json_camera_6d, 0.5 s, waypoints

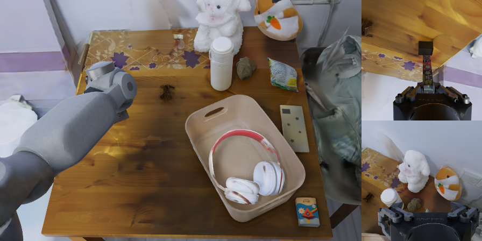R 263 -302 818, -19 3 98, 90 -40 18, 102. L -226 -134 982, -26 -25 93, -91 38 -16, 20. Camera 878, -8 -54 -84
{"right": {"position": [0.263, -0.302, 0.818], "rotation": [-0.402, -0.914, -0.052, 0.896, -0.404, 0.184], "gripper": 0.102}, "left": {"position": [-0.226, -0.134, 0.982], "rotation": [0.311, 0.894, 0.323, -0.913, 0.376, -0.159], "gripper": 0.020}}

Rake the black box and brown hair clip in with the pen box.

{"right": {"position": [0.263, -0.302, 0.818], "rotation": [-0.402, -0.914, -0.052, 0.896, -0.404, 0.184], "gripper": 0.102}, "left": {"position": [-0.200, -0.100, 0.950], "rotation": [0.315, 0.901, 0.298, -0.916, 0.370, -0.153], "gripper": 0.013}}
